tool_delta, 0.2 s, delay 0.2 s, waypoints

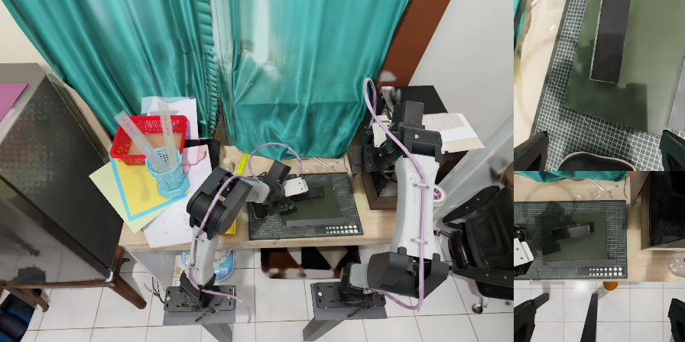R 302 662 481, -2 88 47, 100 1 4, 90. L 97 955 557, 39 82 42, 31 31 -90, 75. Camera 1098, -1 82 57, 100 1 0

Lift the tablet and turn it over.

L531504535503512516499
